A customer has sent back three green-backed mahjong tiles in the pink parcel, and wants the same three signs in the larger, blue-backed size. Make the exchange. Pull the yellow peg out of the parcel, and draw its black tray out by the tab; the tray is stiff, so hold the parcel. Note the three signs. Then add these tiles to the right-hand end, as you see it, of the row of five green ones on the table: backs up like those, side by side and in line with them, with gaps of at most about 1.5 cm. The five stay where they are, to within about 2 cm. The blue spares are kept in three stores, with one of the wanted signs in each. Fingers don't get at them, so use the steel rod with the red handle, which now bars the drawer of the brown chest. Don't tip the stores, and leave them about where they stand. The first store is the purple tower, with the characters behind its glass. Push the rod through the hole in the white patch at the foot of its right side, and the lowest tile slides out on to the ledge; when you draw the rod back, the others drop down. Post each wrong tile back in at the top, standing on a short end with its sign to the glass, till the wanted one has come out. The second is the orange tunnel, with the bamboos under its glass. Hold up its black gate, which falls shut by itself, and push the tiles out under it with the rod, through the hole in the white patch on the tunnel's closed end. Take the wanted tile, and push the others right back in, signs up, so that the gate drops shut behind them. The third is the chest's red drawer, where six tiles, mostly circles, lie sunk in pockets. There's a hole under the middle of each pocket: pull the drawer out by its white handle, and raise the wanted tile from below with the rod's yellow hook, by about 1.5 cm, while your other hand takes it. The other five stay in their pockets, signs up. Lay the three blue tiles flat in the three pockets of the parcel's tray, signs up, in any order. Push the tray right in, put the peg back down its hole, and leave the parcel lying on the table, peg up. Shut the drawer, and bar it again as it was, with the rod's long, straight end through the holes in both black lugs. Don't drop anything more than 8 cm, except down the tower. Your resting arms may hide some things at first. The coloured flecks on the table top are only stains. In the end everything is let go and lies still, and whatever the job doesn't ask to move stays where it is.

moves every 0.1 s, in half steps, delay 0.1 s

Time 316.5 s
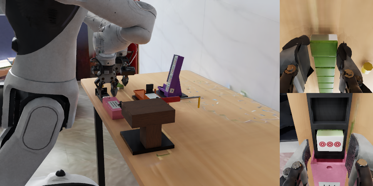C517 R463603556496600508594501534052e498515485 L475603604501600501405501468034e412499629

R500504500 L499504498e510496501
Le510494501
hold
hold
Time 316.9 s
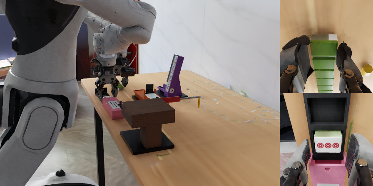C517 R464604556497600508594500534052e498515485 L475604604500600501405501468034e413499629

hold
hold
R500500500500498500460 L500500500502500501520
R500500500500498500460 L500500500502500501520
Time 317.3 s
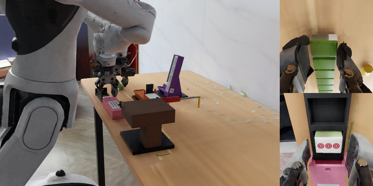C517 R464604556496600508594501534045e498515485 L475604604500600501405501468035e413499629

R500500500500500500461 L501500498500500500517
R502500501500500500466
R502500501500500500466
R502500501500500500466
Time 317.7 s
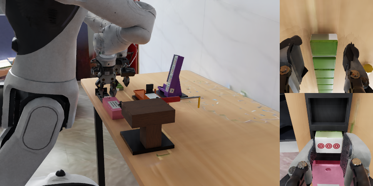C517 R463604556496600507594501535035e499515485 L475604604500600502405501468053e413498629

hold
R502472501 L503470497494500498500
R502446501 L504440493487498494500
R505438504513498504490 L514440496479496485500
R508448500520498508490 L513458491474496484500
R514458494526496512490 L508468494471494485500
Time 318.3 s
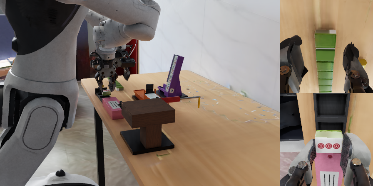C517 R463595556493599512593502536035e502512482 L476594602507599489406502466053e408493631

R513460498531494516490 L506472494471494485500
R516462495531496516490 L507472498472494483500
R516460495531496516490 L506472495471494485500
R514460496531496516490 L504472495471492485500
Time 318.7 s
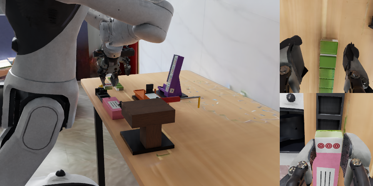C517 R465588556481593532591504540035e510512467 L478588598519592467408506462053e400488631

R516462496531496516490 L504472493471492485500
R514464496530496518490 L500474492471494485500
R512466495530496518490 L499474489471494485500
R513466500531496516490 L496474486471494485500
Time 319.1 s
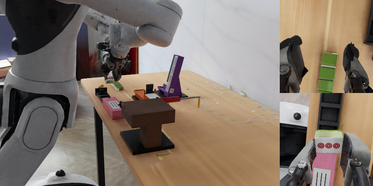C517 R467580556469580551589506545035e513512452 L480581595532579448410507456053e396485631

R513468500531496516490e490518436 L493476483471494485500
R514468502530496518490e486520443 L487476479471494487500
R513470504530498518490 L486478477471494487500
R517472507531498516490 L485478473471494487500
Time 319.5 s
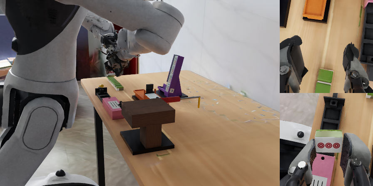C517 R468573556457562566586506551035e511515440 L480574590543560433413508451053e393484631

R517474507530496518490 L482478469471494487500
R518474510528496517490 L479476466471494485500
R519476512529498515490 L477478466471494487500
R519476512531498516490 L476478461469496486500
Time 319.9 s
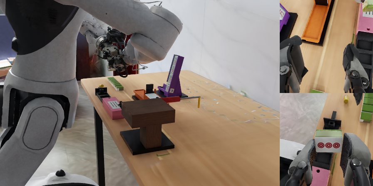C517 R470568558448542575583505555035e510518435 L478568584552541425416507446053e392484630

R517478512528496517490 L479476460469494486500
R512488508516498509490 L484490476483496495500
R510488509515500507490e488520507 L484492478485498495500
R509480511520498510490e485522508 L487482473480498490500
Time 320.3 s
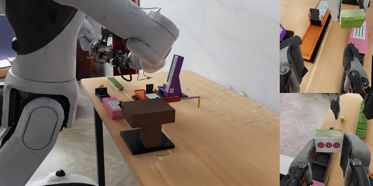C517 R472563560443521579581502558035e507522436 L474562577558519421419504442053e392486630

R511484512517498512490 L485488473481498492500
R508492507509500505490 L491496487490498497500
R506494506510500503490 L493496489492498498500
R505490506511498505490 L493492488489498495500
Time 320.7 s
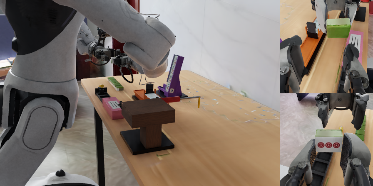C517 R473560562441509580580501560035e505525437 L472559573560508420420502440053e393489630

R505492506509498505490 L492494485489498495500
R506490506507500504490 L493496489492498498500
R507492504507500504490 L493496489492498498500
R505492504509500505490 L493494488492500498500
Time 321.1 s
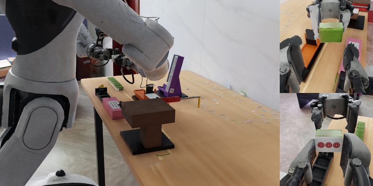C517 R474558563439502580580500561035e504526439 L471557571561500421421501439053e393490630

R505492506510500503490 L491496487492500498500
R503494503e507492511 L494498492494500498500
R503498503e508490507 L497502497
hold
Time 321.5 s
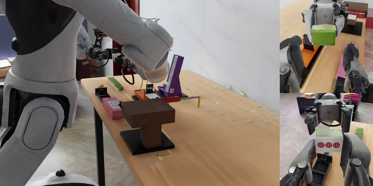C517 R474557563439497579580499561035e504526441 L470556569561495421421500439053e393492629

hold
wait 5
L507500492
L510500486499500498500
L513498485
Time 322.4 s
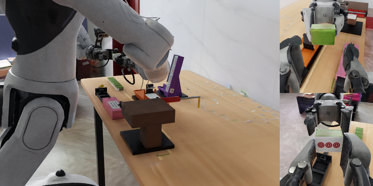C517 R475557564439497579580499561035e505526441 L471557569561495421421499438053e394492629

L509498492
L509498492
L511498491499498498500
L514496488
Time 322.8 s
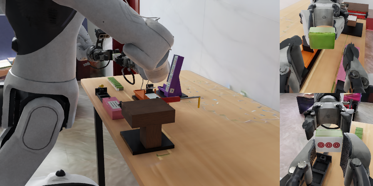C517 R475557564439497579580499561035e505526441 L472557567562494421421499438053e394494629

L512498489
L508498494
L505496497
L502496499
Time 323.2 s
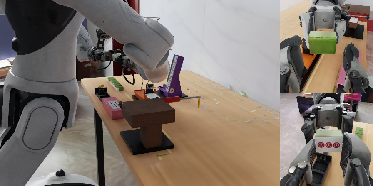C517 R475557564439497579580499561035e505526441 L474557565562493422422499438053e395495629

hold
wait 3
L502498501501500498460
L502500501501500498460
L500500500500500500460
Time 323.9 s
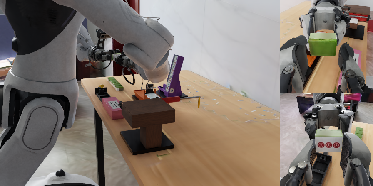C517 R475557564439497579579499561035e505526441 L474556565562493422422500438037e395495629

L500500500500502500466
L500500500500502500466
L501500498500500500466
hold
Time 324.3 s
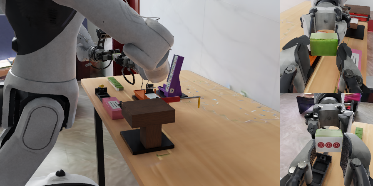C517 R475557564439497580580499561035e505526441 L474556565562493422422500438035e395495629

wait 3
R498500499500500500516
R498500499500500500516
R498500499499500502514
R500500500
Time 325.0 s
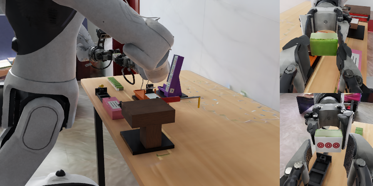C517 R475557564439497580580499561048e505526441 L474556565562493422422500438034e395495629

R500500500
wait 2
R518502476494504505500 L493508517507502504490
R536504452486508510500 L488516532515504507490
R532504457489508507500 L493512529513502504490
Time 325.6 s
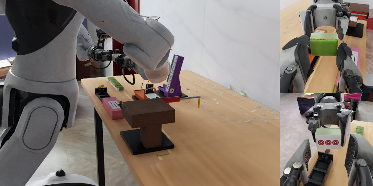C517 R477558561441497581580504559050e505525438 L473557566561496421421500439034e395494629

R528500463486512510500 L503516526517502507490
R532498457480516519500 L506522527524504511490
R541502448477518520500 L509522532528504513490
R539502447477518520500 L508520530528504513490
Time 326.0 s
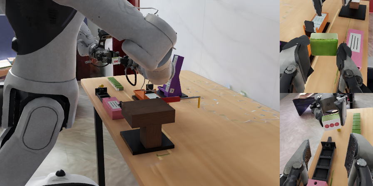C517 R484558552449502586585520549050e505521427 L473562572559513420419502441034e393489630

R535504446475518520500 L508520528528504513490
R535504446475518520500 L510520528528504513490
R537504447477518520500 L510520530526504512490
R537504447477518520500 L508520530526506512490
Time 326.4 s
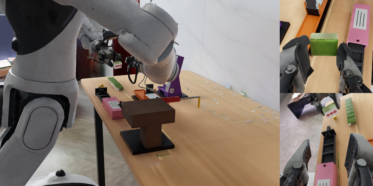C517 R491559543459510591586538534050e504516416 L474568577555532423417505444034e392485630

R535504446475518520500 L508520528528506513490
R537502447475518520500 L511518526528504511490
R537502447477518520500 L509518524526504510490
R537504447477518520500 L508520521526504512490
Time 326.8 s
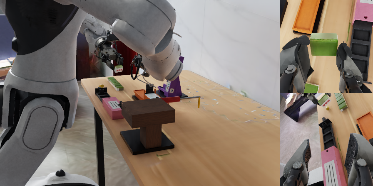C517 R500560531470522593581558512050e501508405 L475574583546555430415507449034e391483630

R537504449475518520500 L509520519528504513490
R537502449475518520500 L509518517526506512490
R537500449477518520500e475478465 L510518516526506512490
R539502447477518520500e474482469 L510520516526504512490
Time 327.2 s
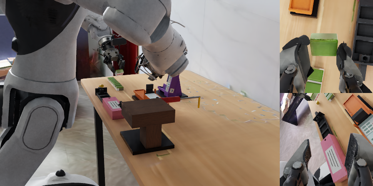C517 R507561520478535591571570490050e497502397 L476580587537572442412508453034e393483631

R539502447477518520500 L509518511526504512490
R537504447475518520500 L507520512526506512490
R539500449476518518500 L507518511526506512490
R541498450478518518500 L508520509526506512490
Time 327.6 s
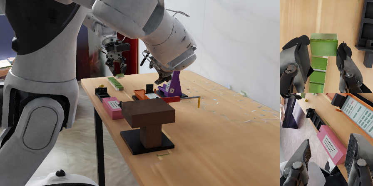C517 R515563509483549586556576468050e493497392 L476585591527586457410507457034e396485631

R541498450478518518500 L507520504526506512490
R543500448476520518500 L506520506525504514490
R543500448475520520500 L506520506525504514490
R543500448477520520500 L505522506526506512490
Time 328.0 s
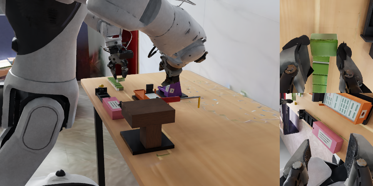C517 R522564498486561578538576447050e491494389 L477590593516595474408505461034e402490631

R541508448481518515500 L505524506526506512490
R532516449484514512500 L505522506523504513490
R518514468489508507500 L505512504514502509490
R506518479495504503500 L503508503509502505490
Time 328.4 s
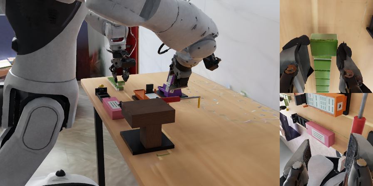C517 R528566489486570570524571434050e490493389 L477595594507599490406503466034e410495630

R500526479 L500508506509502505490
R499530477 L501508502507502504490
R498528480 L503506503508500502490
R496522484 L501504502506500502490
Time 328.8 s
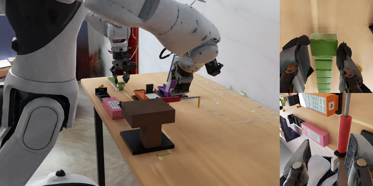C517 R529570485487570570523571433050e490493388 L477597595504600496406502467034e413497629

R496520486 L501504502503500503490
R498516487 L501504504503500503490
R497516489 L501504504504502501490
R499516489 L499502502504502501490
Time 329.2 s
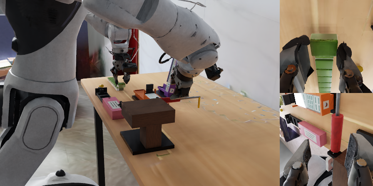C517 R529573484487570570523571433050e489493388 L477597595502600499406502467034e414498629

R497516489 L501502502506500502490
R499512491
R498508493
R499504496
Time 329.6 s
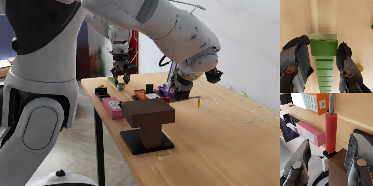C517 R528574482487570570522571433050e489493388 L477598595501600502405502468034e415499629

R499504496
R499504496
R499504498
R499504498
R499504498
R499504498
R499504496
R499502498
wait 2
R495512509499500502486 L499510502
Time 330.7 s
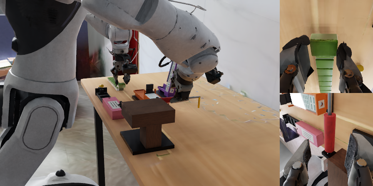C517 R528575482487571570522571433050e489494388 L478598596501600502405502468034e416499629

R493522517499500502486 L500518500
R490522520499500502491 L499520498
R495514511 L497512497
R495510509 L498510499
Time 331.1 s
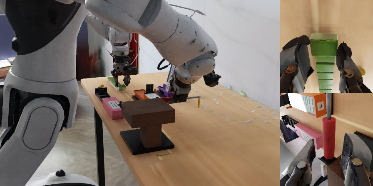C517 R528578485487571569521571432037e490495389 L478600596501600502405502467034e416500628

R497512510 L500510500
R495512509 L499510498
R495512509 L499510498
R495512509 L499510498
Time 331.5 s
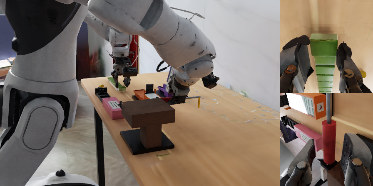C517 R527580487486571569521571432037e492496390 L478602596501600502405502467034e417501628

R495512509 L499510498
R496508507 L499508498
R499504504 L499506498
hold
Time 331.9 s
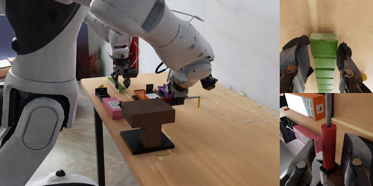C517 R526582488486571569521571432037e492497391 L478603596501600502406502467034e417501628

hold
hold
R498502499498500499464 L498500499500500500516
R498502499498500499464 L500500500500500500516
R498498501500498500477 L500500500500500500514
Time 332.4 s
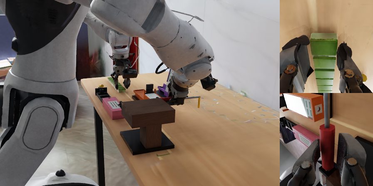C517 R526582488487571569521570432023e493497391 L478604596501600502406502467035e417501628

R498500499500500500483
R498500499500500500483
R500500500500500500483
hold
R513500504 L500470500
R527500508 L501440498
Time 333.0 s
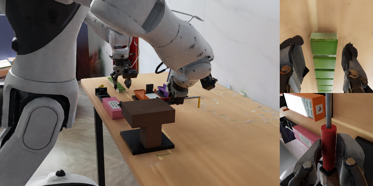C517 R526582488486571569522570432018e493497392 L477603596501600502406501467049e417501628

R527500508 L508450500
R546500514 L514466496498494493500
R500500500500500500490 L500500500500500500500
R500500500500500500490 L500500500500500500500
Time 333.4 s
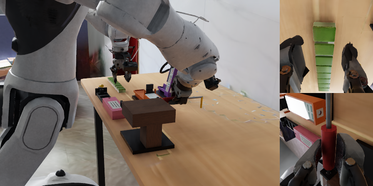C517 R528582489485571569522570432019e495498394 L478596596502600502406502466049e415498629

R499502504
R498498499
R497496497
R496498499
